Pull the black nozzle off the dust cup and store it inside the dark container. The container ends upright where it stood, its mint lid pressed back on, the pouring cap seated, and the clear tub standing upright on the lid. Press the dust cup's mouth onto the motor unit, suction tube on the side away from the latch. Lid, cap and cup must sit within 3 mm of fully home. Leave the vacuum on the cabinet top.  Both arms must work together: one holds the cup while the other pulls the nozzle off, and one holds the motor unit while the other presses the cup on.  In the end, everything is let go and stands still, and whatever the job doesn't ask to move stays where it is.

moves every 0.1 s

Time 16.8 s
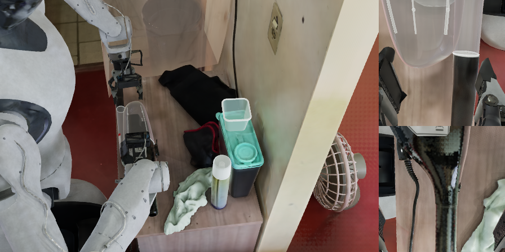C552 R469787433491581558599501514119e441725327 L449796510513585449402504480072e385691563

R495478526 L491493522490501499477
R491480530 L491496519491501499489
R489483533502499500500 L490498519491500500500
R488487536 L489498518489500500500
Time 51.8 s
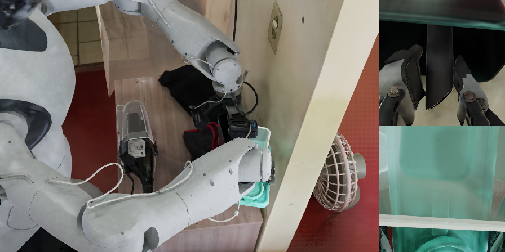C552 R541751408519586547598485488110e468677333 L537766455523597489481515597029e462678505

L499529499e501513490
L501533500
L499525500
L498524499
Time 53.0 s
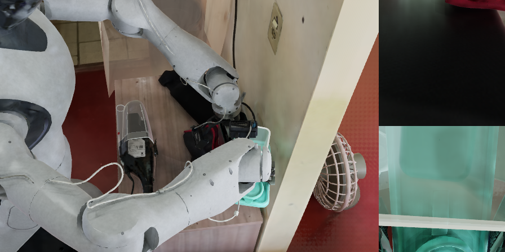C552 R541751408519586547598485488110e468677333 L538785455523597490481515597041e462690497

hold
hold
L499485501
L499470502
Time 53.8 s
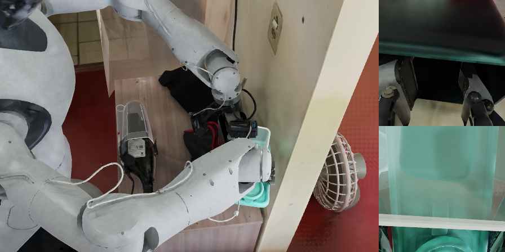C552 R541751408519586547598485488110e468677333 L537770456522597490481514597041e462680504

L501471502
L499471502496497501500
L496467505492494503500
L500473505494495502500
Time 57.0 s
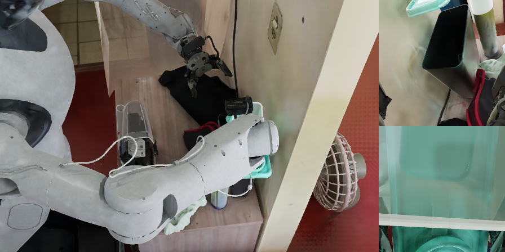C552 R541750430510584553599485506110e476677348 L520747480543512411415538464115e426700552

R498502526501494500490 L492502509494492508508e481505509
R499502531501492500490 L493500511492490510500e478505509
R498501527502494500490 L493503510494493508500
R498508522501496500490 L492502510494493508500
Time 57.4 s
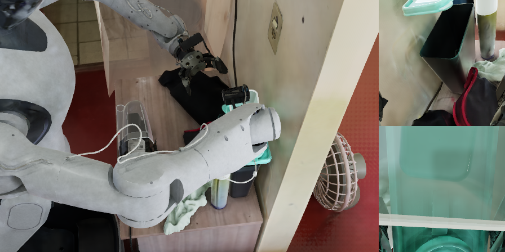C552 R540750439506583556598484513110e478679355 L518748483551510415416526453119e420701555

R499514519501496501490 L492502511492490510500
R497512517501496501490 L493503509495492507500
R498513510 L494503507496494506500
R499515506 L495501507495494507500
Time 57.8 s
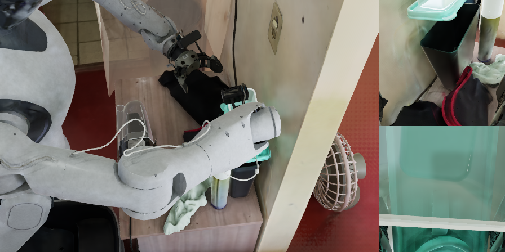C552 R541755445503582557597484517110e480682361 L515749487560510421420511441119e414700557

R498516506 L494502508495494507500
R498512505 L496500506496495504500
R498509503 L497500504497496503500
R499509502e501497506 L498500503498497503500
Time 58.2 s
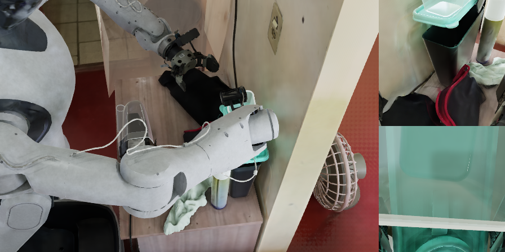C552 R540760447503582557597485517110e480684363 L514750489565510424424503435119e411699559

R499509501e501496506 L498500503498498502500
R500507500 L499500503499498502500
R501504501 L499500503499498502500
R500505502 L499499503498498502500
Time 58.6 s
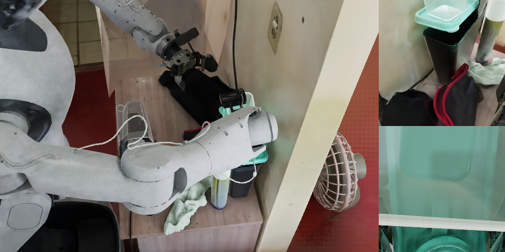C552 R540762448503582557597485517110e480684365 L513750490566510426425500433119e410699559

R499506501 L499500502
R499504500
R500502500
hold
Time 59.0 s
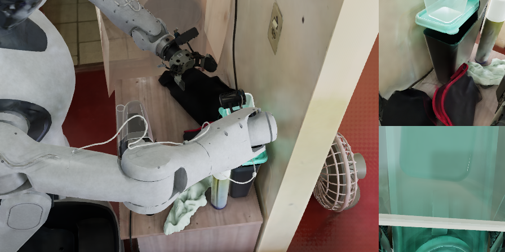C552 R540763448503582557597485517110e480685365 L513750491567510426426499433119e409699559

hold
hold
hold
hold
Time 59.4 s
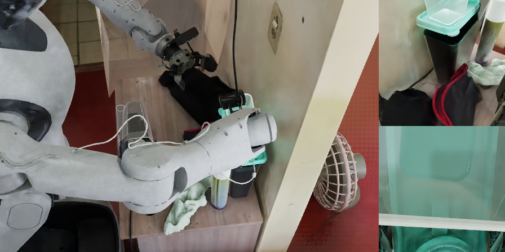C552 R540764448503582556597485517110e480685366 L513750491567510426426499433119e409699559

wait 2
R497504501499500499490
R493510502
R492512501
R496512498
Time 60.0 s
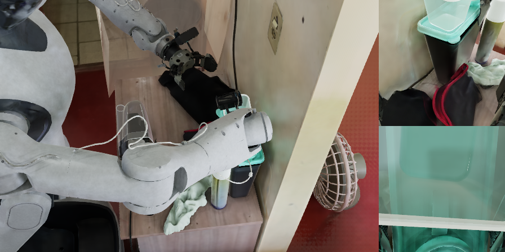C552 R538766449504583556597484517110e480685365 L513750491567510426426499433119e409699559

R498511498
R498511498
R498511498
R497512498
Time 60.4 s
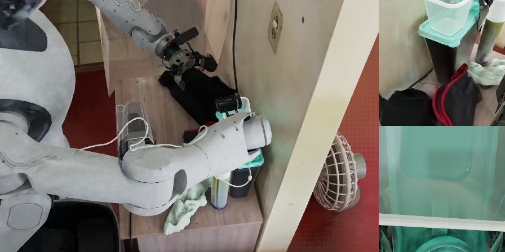C552 R538769449504582557597483517110e480687366 L513750491567510426426499433119e409699559

R496510498
R496507498
R498503498
R500499499
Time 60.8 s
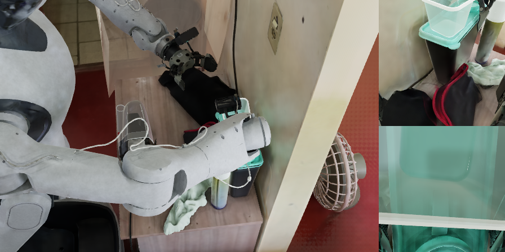C552 R538769449504582556597484517110e480687366 L513750491567510426426499433119e409699559

R500496499
R500493499e501490500
R500494500e501490500
R501496500
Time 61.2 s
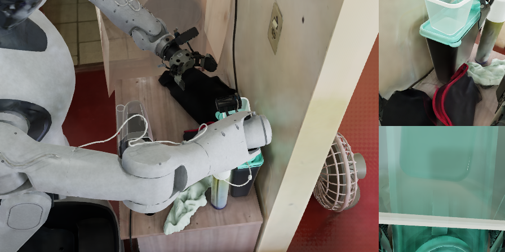C552 R538768448504583556597484517110e480685366 L513750491567510426426499433119e409699559

hold
hold
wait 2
R501501501
R503503502501501499490
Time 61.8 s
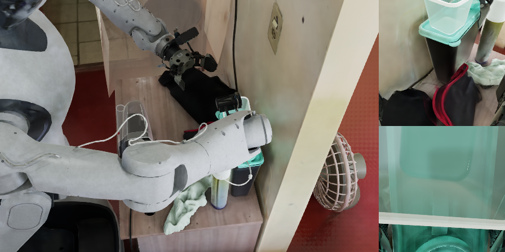C552 R538768449504583556597484517110e480685366 L513750491567510426426499433119e409699559

R502505501
R499506500
R499504500500500500514
R500503499499500500512
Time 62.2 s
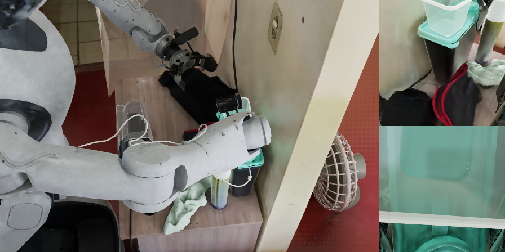C552 R539769449505582556597483516114e480685366 L513750491567510426426499433119e409699559

R499502499499500500510
R499502499
R499502499
R500502499
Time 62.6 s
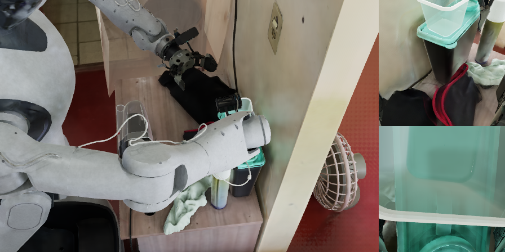C552 R539769449505583556597483516120e480685366 L513750491567510426426499433119e409699559

R500502499
R500487496
R500473492500501501500
R503456488
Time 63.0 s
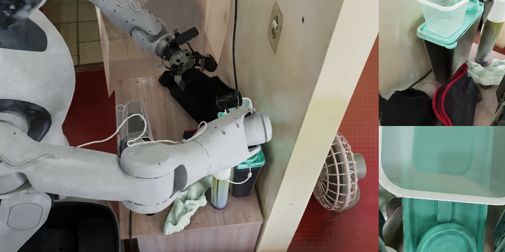C552 R538763447504583555597484516120e480681363 L513750491567510426426499433119e409699559

R502449485501502499500
R491453480501505499500
R480459475500508499500
R472472474500508500500
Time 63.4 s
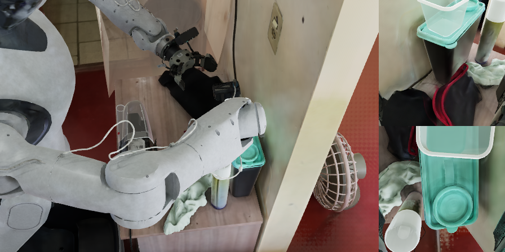C552 R533746440509583555598484508120e476671350 L513750491567510426426499433119e409699559

R472480477501507499500
R473487479500506500500
R477489482500505500500
R481490485500504500500e486502475
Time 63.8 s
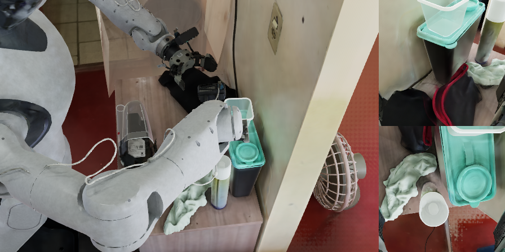C552 R523741432514583554599483500120e469667338 L513750491567510426426499433119e409699559

R484492487500504500500e488504478
R487493491502503500500
R489496493501502500500
R493495494
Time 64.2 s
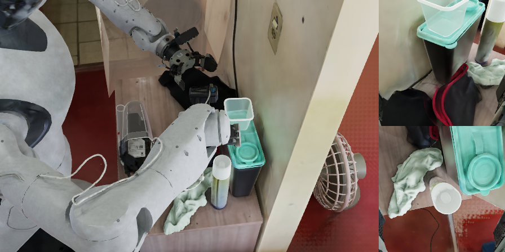C552 R518739429516583554599483496120e466668331 L513750491567510426426499433119e409699559

R494496495500502500500
R495497495
R495497496
R496497496500502500500
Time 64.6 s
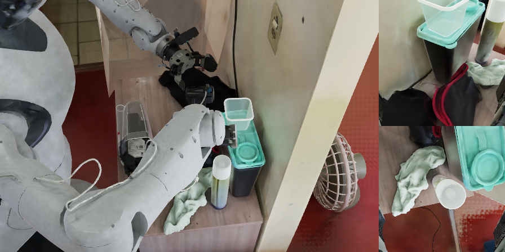C552 R515738427517583553598483494120e464668329 L513750491567510426426499433119e409699559

R496497496
R496498496
R498499498
hold
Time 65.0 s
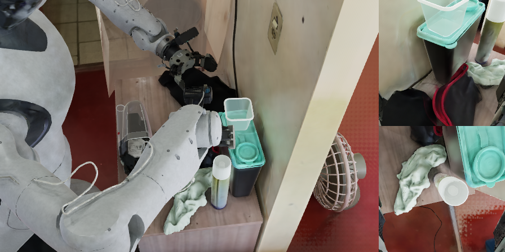C552 R514738427518583553598483493120e463668328 L513750491567510426426499433119e409699559

hold
hold
hold
hold
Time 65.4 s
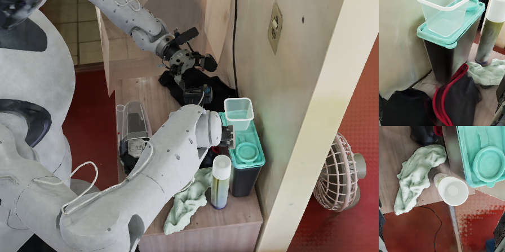C552 R514737427518583553598483493120e463668328 L513750491567510426426499433119e409699559

hold
hold
hold
hold
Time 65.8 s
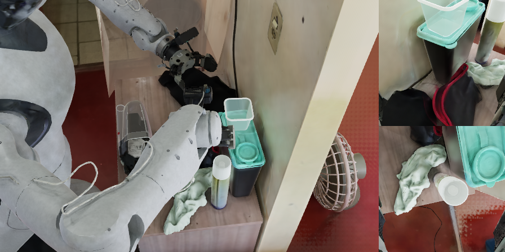C552 R514737427518583553598483493120e463668328 L513750491567510426426499433119e409699559

hold
hold
hold
hold
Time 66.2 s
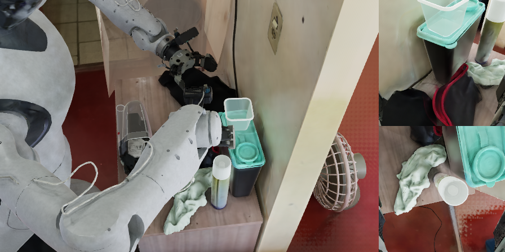C552 R514737427518583553598483493120e463668328 L513750491567510426426499433119e409699559

done
